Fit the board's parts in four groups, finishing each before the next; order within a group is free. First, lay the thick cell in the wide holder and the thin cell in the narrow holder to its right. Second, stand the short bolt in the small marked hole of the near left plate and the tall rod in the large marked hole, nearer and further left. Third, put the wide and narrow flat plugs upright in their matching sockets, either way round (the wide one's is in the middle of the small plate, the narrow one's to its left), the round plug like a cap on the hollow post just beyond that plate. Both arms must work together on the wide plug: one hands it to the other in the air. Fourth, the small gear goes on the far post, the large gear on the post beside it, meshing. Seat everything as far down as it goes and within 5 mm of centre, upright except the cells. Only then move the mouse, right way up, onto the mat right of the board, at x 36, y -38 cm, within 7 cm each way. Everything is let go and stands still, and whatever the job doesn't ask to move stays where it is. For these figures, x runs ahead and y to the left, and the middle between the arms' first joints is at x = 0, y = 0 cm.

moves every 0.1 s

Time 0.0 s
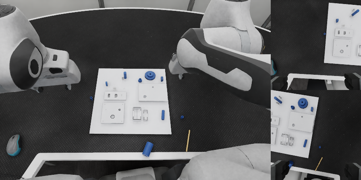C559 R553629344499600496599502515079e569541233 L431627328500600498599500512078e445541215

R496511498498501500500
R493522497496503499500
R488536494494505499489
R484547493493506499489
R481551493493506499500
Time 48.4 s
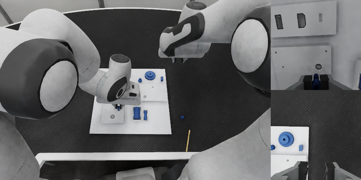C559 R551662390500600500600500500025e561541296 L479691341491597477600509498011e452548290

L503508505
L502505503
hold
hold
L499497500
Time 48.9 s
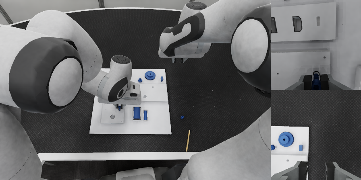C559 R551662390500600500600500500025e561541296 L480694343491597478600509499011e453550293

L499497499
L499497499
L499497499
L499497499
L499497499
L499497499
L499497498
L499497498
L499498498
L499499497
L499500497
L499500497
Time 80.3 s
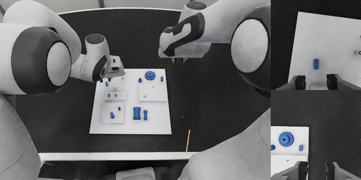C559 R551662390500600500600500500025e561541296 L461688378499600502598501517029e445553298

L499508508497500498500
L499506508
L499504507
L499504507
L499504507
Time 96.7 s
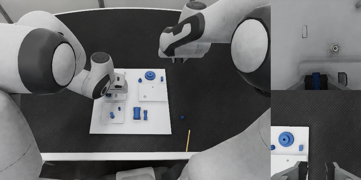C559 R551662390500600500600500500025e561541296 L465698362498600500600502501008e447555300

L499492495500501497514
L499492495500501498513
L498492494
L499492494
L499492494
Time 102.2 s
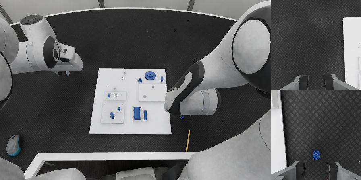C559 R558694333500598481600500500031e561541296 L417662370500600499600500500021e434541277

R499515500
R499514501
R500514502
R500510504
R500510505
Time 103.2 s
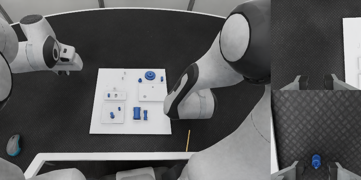C559 R558700332500598481600500500031e560545304 L417662370500600500600500500021e434541277

R500505505
R500503505
R499503505
R499502504
R499502502
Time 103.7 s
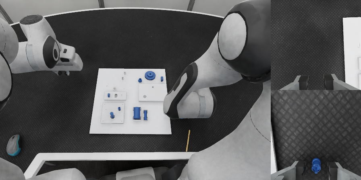C559 R558701333500598481600500500031e560545305 L417662370500600500600500500021e434541277

hold
hold
hold
R500499500499500500474
R500499500500500500474
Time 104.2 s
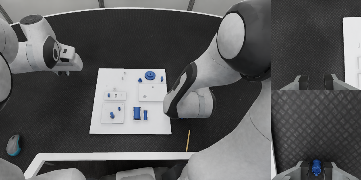C559 R557701333500598480600500500016e560546306 L417662370500600500600500500021e434541277

R500499500500500500485
R500499499499500500494
R500499499499500500494
R500499499499500500494
hold
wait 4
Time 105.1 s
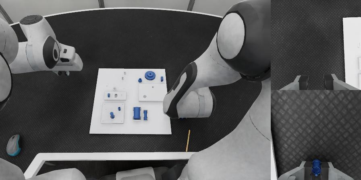C559 R557701333500598480600500500011e560546306 L417662370500600500600500500021e434541277

hold
R500483500
R500467500
R485454509500500501490
R470445517501500502490
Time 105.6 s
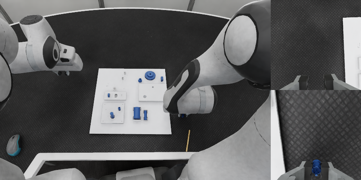C559 R557697334500597477600501500011e561543301 L417662370500600500600500500021e434541277

R458455522501500502490
R451469523500501502490
R451483522
R464494515
R465499516498502501490
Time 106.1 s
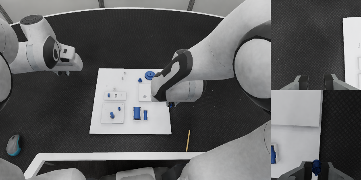C559 R540684341496597477600504502011e558539289 L417662370500600500600500500021e434541277

R464503518498503501490
R458505522497503501490
R465506519497503501490
R463507520497503501490
R462507521497503501490
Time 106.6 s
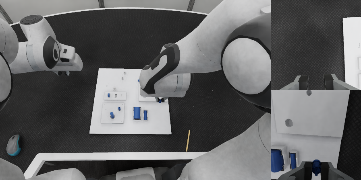C559 R528683347494597475600507502011e555541294 L417662370500600500600500500021e434541277

R457507523497503501490
R465507519498502500490
R463507520498502500490
R462507521497503500490
R457507523497503501490
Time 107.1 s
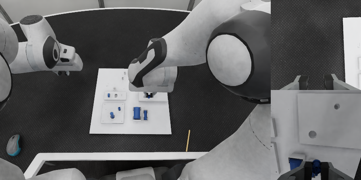C559 R514683353492596472600509502011e551544300 L417662370500600500600500500021e434541277

R465507519497503501490
R463508520497503501490
R462508521497503500490
R457508524497503501490
R465508520498503500490
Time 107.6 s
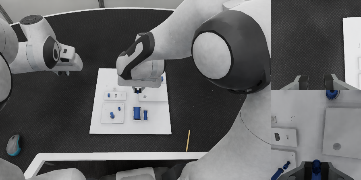C559 R502683359489595470599512502011e548547305 L417662370500600500600500500021e434541277

R463508521498503500490
R462509522497503500490
R457508525497503501490
R465508521498503500490
R464510521498503500490
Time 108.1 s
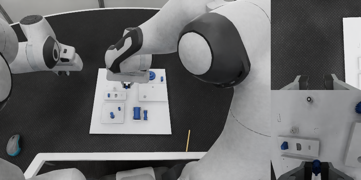C559 R488683366487594468599515502011e543553312 L417662370500600500600500500021e434541277

R463511521497503500490
R462511522497503500490
R467511520498503500490
R473516518498503500490
R479519515498503499490
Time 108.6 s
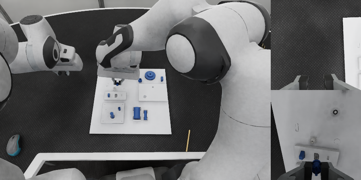C559 R477684371484593465598517502011e539558317 L417662370500600500600500500021e434541277

R482521512498503499490
R487518509499503498490
R491518507499503498490
R495517505500503498490
R497515504500503498490
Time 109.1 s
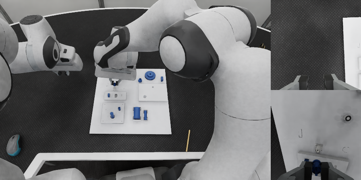C559 R473688373483592464598518501011e537563321 L417662370500600500600500500021e434541277

R498515503500503498490
R498516504501503498490
R498514504501503498490
R498514504501503498490
R498514504502503498490
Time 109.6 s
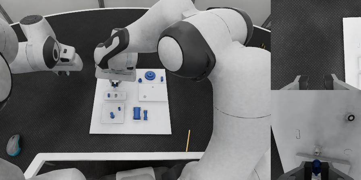C559 R473691372484591462598518501011e537565322 L417662370500600500600500500021e434541277

R499513505502503498490
R499513505502503498490
R498512505502503498490
R498511505502503498490
R499510505503503498490
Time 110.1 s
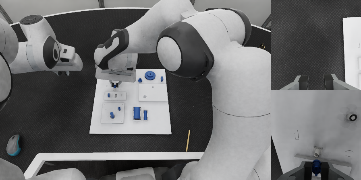C559 R473692372484591462598518500011e536565322 L417662370500600500600500500021e434541277

R499509505503503498490
R499509505503503498490
R499509505503503498490
R499508505502502498490
R500506503
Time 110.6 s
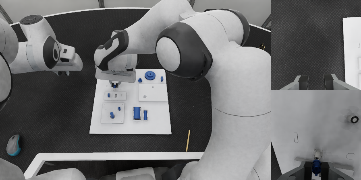C559 R472693373483591463598518498011e536566323 L417662370500600500600500500021e434541277

R500504503
R501501502
R501500502
hold
hold
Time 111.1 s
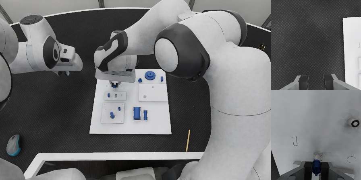C559 R472694374484592464599516498011e535567323 L417662370500600500600500500021e434541277

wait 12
R501500499502500500490
R501500500504501500490
R501501500504501500490
R501502499504501500490
R502503499503501500490
R502504499503501500490
R502503499503501500490
R502503499503501500490
R502503499503501500490
R502503499503501500490
R502503499503501500490
R502503499503501500490
R502503499503501500490
R502503499503501500490
R501504498503501500490
R501504497503501500490
R500504496503501500490
R500505495503501500490
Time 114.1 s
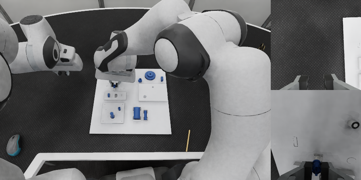C559 R472694374484593466599517499011e535567323 L417662370500600500600500500021e434541277

R499505494503501500490
R499506494503501500490
R499506494
R499507494
R499507494
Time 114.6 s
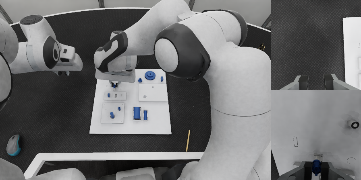C559 R472694374484593466599517499011e535567323 L417662370500600500600500500021e434541277

R499507494
R499507494
R499507494
R499507494
R499507494
R499507494
R499507494
R499507492
R498507491
R497507490
R497507489
R497507490
R498505492
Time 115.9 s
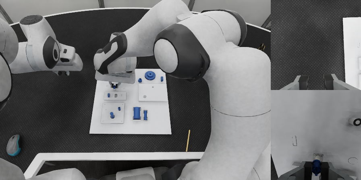C559 R472695373484593467599516499011e535567323 L417662370500600500600500500021e434541277

R497504492
R497503492
R497503492
R497502492
R497502492
R497502492
R498503495502500497490
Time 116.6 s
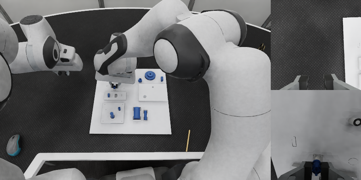C559 R472696373484593468599516499011e534567322 L417662370500600500600500500021e434541277

R499503498504500494490
R500504500505500493490
R500504500507500492490
R500503500509501491490
R500503500510501490490
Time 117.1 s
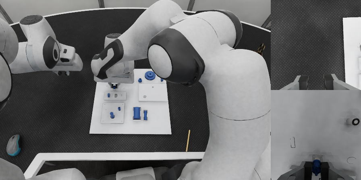C559 R472696373493596474600507500011e531566320 L417662370500600500600500500021e434541277

R500503499510501490490
R500502499508501493490
R500502499505501496490
R500502500503501499490
R500502500
